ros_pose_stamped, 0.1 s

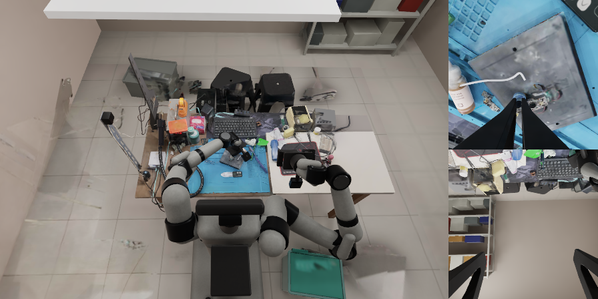R 274 -253 421, 78 -1 -62, 1 100 -1, 89. L 486 -56 33, -1 0 -100, -62 79 0, 6. Camera -186 15 1228, 51 -1 -86, -1 -100 0
right_pose: {position: {x: 0.2737, y: -0.2532, z: 0.4214}, orientation: {x: 0.002, y: 0.900, z: -0.005, w: 0.435}}
right_gripper: {position: 0.0889}
left_pose: {position: {x: 0.4860, y: -0.0556, z: 0.0325}, orientation: {x: 0.327, y: -0.945, z: 0.000, w: 0.004}}
left_gripper: {position: 0.0055}

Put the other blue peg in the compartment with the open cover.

left_pose: {position: {x: 0.4858, y: -0.0596, z: 0.0442}, orientation: {x: 0.328, y: -0.945, z: -0.001, w: 0.004}}
left_gripper: {position: 0.0035}
